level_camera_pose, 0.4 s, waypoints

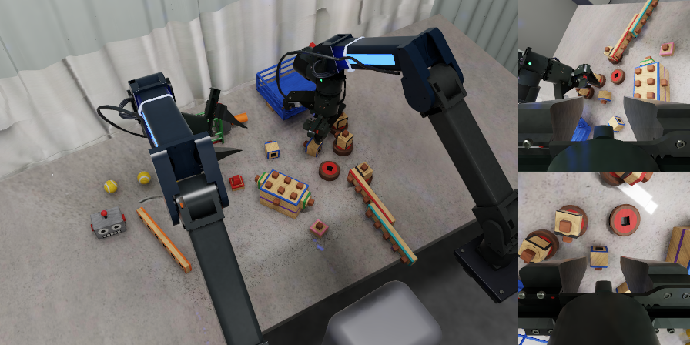R 150 955 812, -1 100 -6, -48 -6 -87, 46. L -44 801 672, 82 53 24, -25 69 -68, 45. Camera 1037, 0 81 59, 100 1 0
R537739453499600494452494413046 L489700418582553524475569432045

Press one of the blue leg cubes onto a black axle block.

R535744455500600499446500416046 L489700418582553524475569432047
